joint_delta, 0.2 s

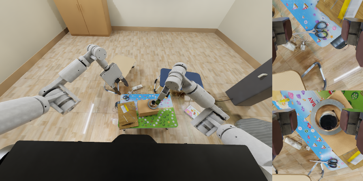R joints 142 -88 37 90 36 -113 2, 519 -223 220, 18 1 -98, -82 55 -14, 89. L joints -138 -92 133 -68 -43 91 87, 621 125 228, 4 -33 -94, -73 63 -26, 101. Torso joints 42. Base. Camera 65 -3 965, 59 0 -80, 2 -100 2

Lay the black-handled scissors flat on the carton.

R514517526535518462496509 L500500500500500500500499 B500500500
